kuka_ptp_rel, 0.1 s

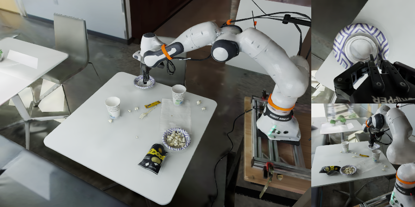R joints -9 62 -5 -65 7 133 -47, 778 -166 59, 10 -2 -99, -51 86 -7, 15. Camera 315 995 997, 24 -70 -67, -95 -31 0

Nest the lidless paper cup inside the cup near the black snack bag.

PTP_REL {A1 -1.43, A2 -3.30, A3 1.48, A4 -4.83, A5 0.71, A6 1.99, A7 -3.32}
GRIP(55.1)
